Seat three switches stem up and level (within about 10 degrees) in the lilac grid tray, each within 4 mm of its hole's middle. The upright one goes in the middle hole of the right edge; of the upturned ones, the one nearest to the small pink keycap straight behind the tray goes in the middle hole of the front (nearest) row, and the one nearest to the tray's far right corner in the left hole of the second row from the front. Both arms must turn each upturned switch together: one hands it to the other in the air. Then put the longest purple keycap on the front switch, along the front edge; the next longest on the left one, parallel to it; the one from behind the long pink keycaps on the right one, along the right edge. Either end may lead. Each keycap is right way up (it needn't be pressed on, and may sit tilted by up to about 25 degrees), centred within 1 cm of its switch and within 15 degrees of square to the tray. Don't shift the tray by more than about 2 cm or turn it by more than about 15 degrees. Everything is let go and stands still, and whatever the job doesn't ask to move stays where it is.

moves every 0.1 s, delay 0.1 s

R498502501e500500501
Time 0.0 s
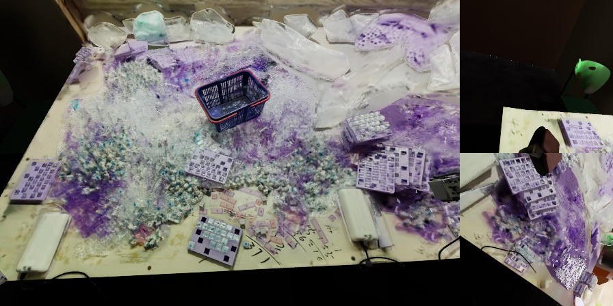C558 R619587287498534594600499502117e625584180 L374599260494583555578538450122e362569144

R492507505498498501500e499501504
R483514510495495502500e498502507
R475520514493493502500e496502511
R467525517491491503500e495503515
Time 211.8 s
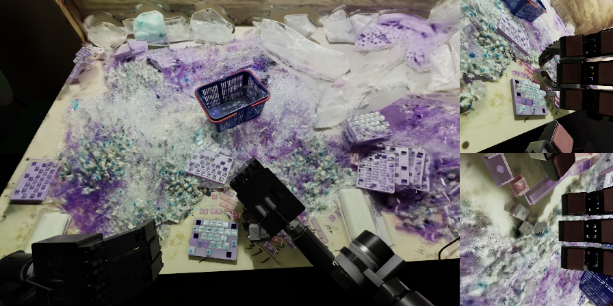C558 R515648303418555515511489599033e600585201 L460618254574542448434535434031e375585192

R500502500
R500502500
R500502500
R500502501
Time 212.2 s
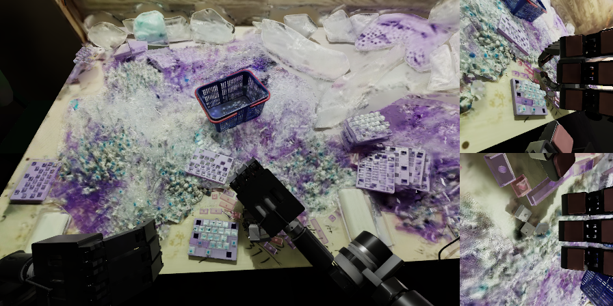C558 R515649303418555515511489599033e599585202 L460618254574542448434535434031e375585192

R500502501
R499502500
R499502500
R500502500
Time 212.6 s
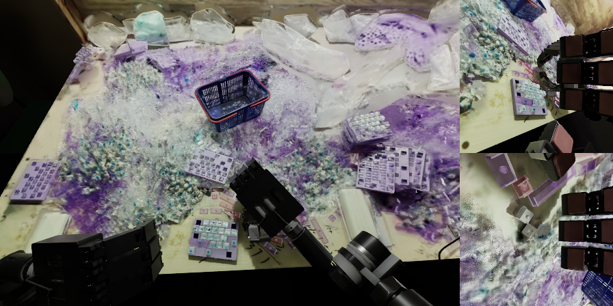C558 R515650303418555515511489599033e599585202 L460618254574542448434535434031e375585192

R500502500
R500502500
R500502501
hold
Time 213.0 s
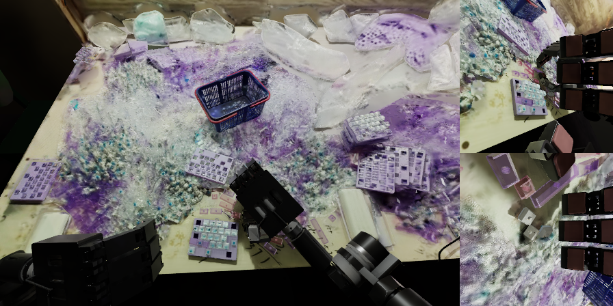C558 R515651303418555515511489599033e598585203 L460618254574542448434535434031e375585192

R500501500
R500502500
hold
hold
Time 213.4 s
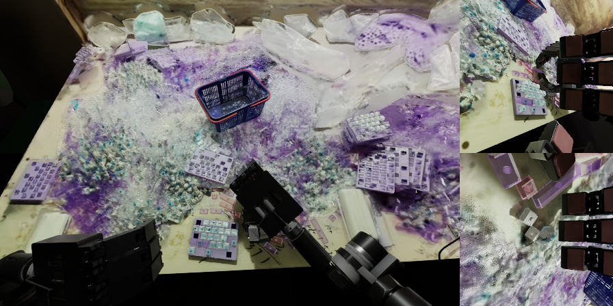C558 R515652303418555515511489599033e598585204 L460618254574542448434535434031e375585192

R500501500
hold
hold
hold
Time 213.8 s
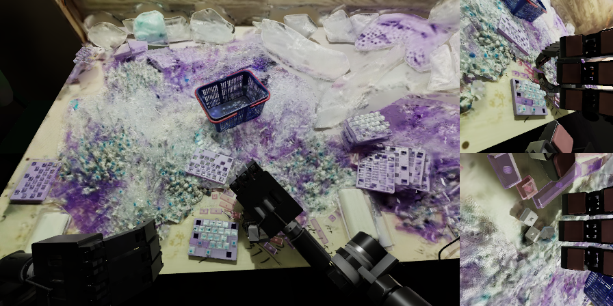C558 R515652303418555515511489599033e598585204 L460618254574542448434535434031e375585192

hold
R500500501
R500500502
R500500502
hold
R500500502
R500500503
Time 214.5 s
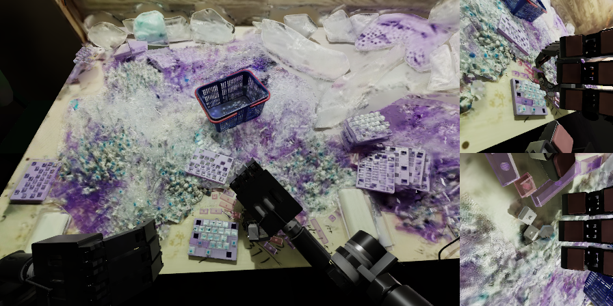C558 R515652304418555515511489599033e597585205 L460618254574542448434535434031e375585192

R499500503
hold
R500500501
R500500502
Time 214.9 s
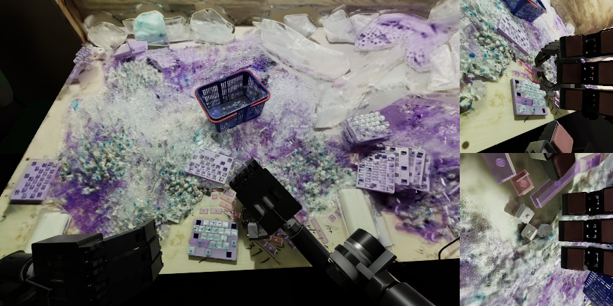C558 R515652305418555515511489599033e597584206 L460618254574542448434535434031e375585192

R500500503
hold
hold
hold
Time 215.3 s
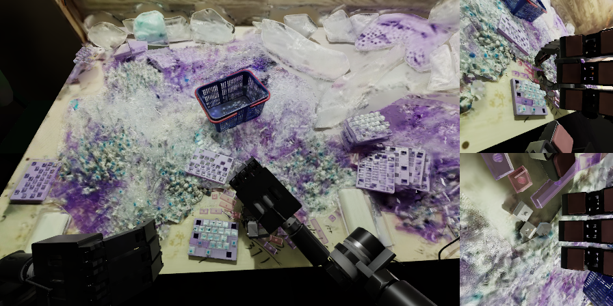C558 R515652305418555515511489599033e597584206 L460618254574542448434535434031e375585192

hold
hold
R501500501500503501500
R502500501500505501500
R500501500499503500500
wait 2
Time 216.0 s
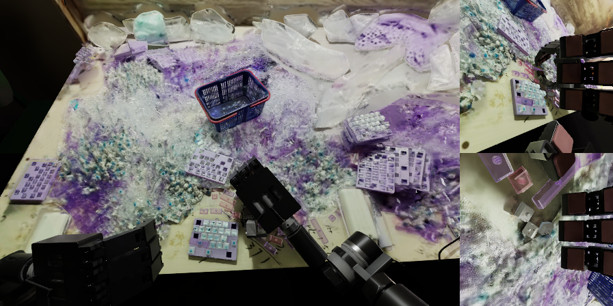C558 R515652306418554519515490598033e595584206 L460618254574542448434535434031e375585192

R500501500
hold
hold
hold
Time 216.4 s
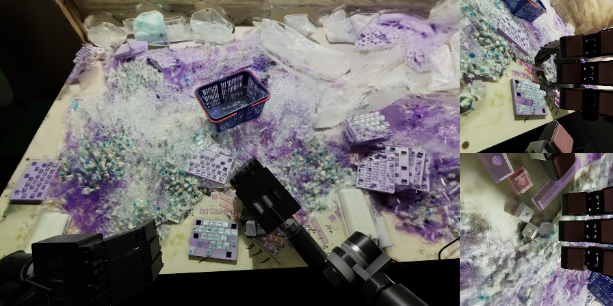C558 R515652306418554519515490598033e595584206 L460618254574542448434535434031e375585192

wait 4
R500501500500500500485
R500501500500500500485
hold
hold
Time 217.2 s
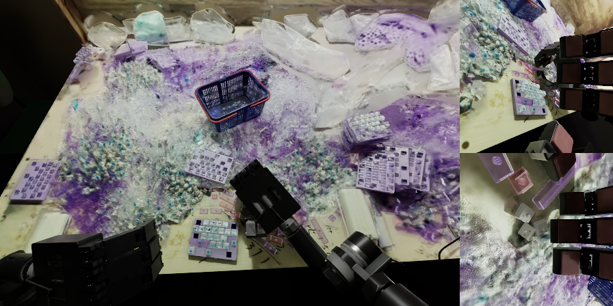C558 R515652306418554519515490598018e595584206 L460618254574542448434535434031e375585192

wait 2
R500498500
R500496500
R500489499
R500482499
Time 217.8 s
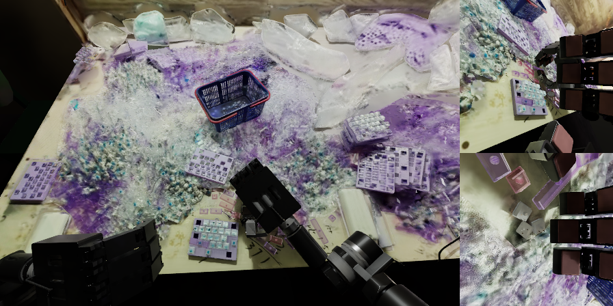C558 R515650306418554519516490598018e595584205 L460618254574542448434535434031e375585192

R501489499
R501498500
hold
hold
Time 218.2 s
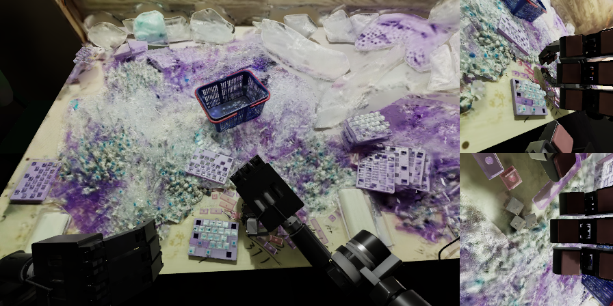C558 R515647306418554519516490598018e597585200 L460618254574542448434535434031e375585192

hold
R496498496e498500495
R488492486498502500500e496500483
R480484475495503501500e495499470
R473477465494503503500e494498463
R473473462494502503500e494496462
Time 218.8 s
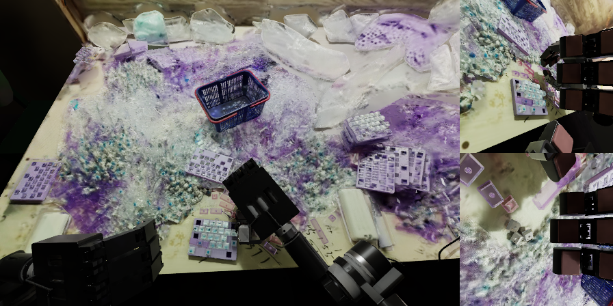C558 R509642298418555519519495598018e596584193 L460618254574542448434535434031e375585192

R476475464493501503500e495495467
R485482477496501502500e497496479
R493493491e498498492
R499499499
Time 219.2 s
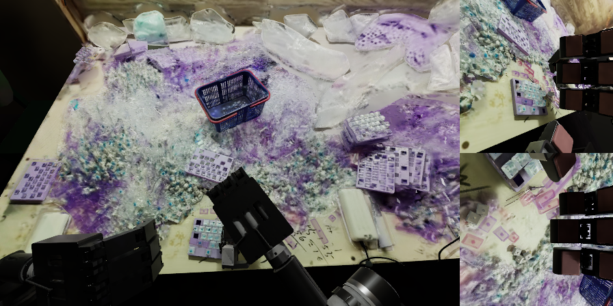C558 R502633286417553516521502598018e594583181 L460618254574542448434535434031e375585192

hold
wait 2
R485511479495500501500e489496491
R458527440487502504500e468486475
R454526433486503505500e465483473
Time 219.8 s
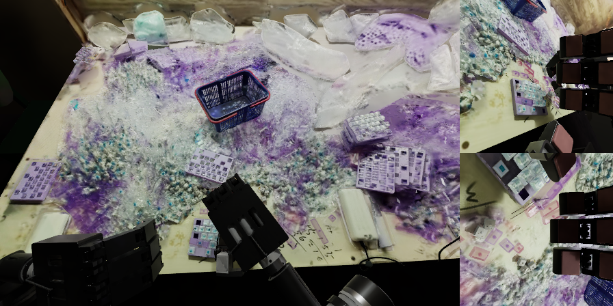C558 R496637278417553514522508597018e591582178 L460618254574542448434535434031e375585192

R476511467493501503500e483491488
R495502494
hold
hold
